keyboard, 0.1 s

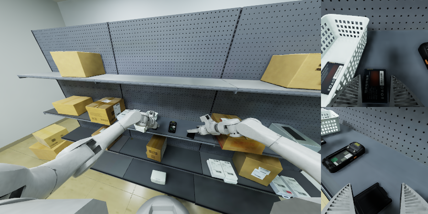R 285 531 606, -32 65 69, 89 -4 45, 97. L -49 566 698, 19 71 68, 96 0 -28, 57. Base. Camera 592, 0 46 89, 100 0 0

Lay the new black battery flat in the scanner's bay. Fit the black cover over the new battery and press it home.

R> f1 s1 e4 z2
